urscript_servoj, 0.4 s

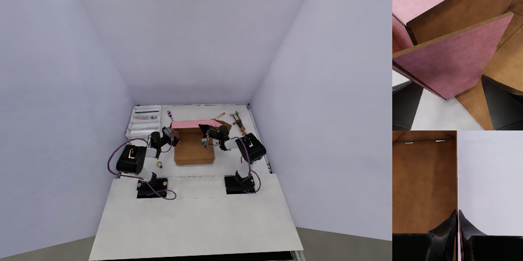R joints 24 101 35 64 -43 -86, 367 -37 184, 38 93 -2, 8 -1 100, 3. L joints -11 90 22 50 31 11, 347 160 85, 71 -65 -27, -68 -73 -3, 87. Camera -167 16 957, 54 -3 -84, -3 -100 1
servoj([0.4269, 1.7632, 0.6082, 1.1236, -0.7568, -1.5066]) # right
rq_move(247) # right
servoj([-0.1878, 1.5704, 0.3758, 0.8732, 0.5494, 0.1948]) # left
rq_move(18) # left

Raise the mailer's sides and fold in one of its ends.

servoj([0.4254, 1.7633, 0.6082, 1.1243, -0.7605, -1.5057]) # right
rq_move(255) # right
servoj([-0.2403, 1.5531, 0.3795, 0.8412, 0.5561, 0.1849]) # left
rq_move(15) # left
